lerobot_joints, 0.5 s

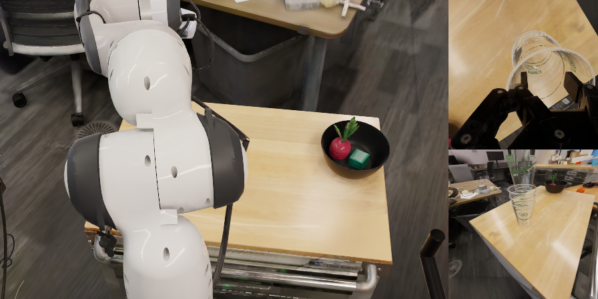R joints 5 4 9 -103 -1 107 56, 562 142 233, -1 -1 -100, 67 74 -1, 51. Camera -281 -107 1033, 65 8 -75, 12 -99 0
{"j1.pos": 5.1, "j2.pos": 3.8, "j3.pos": 9.4, "j4.pos": -103.3, "j5.pos": -1.1, "j6.pos": 107.0, "j7.pos": 56.4, "grip.pos": 58}

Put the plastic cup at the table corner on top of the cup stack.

{"j1.pos": 5.0, "j2.pos": 6.0, "j3.pos": 9.3, "j4.pos": -113.5, "j5.pos": -1.7, "j6.pos": 120.3, "j7.pos": 56.7, "grip.pos": 59}
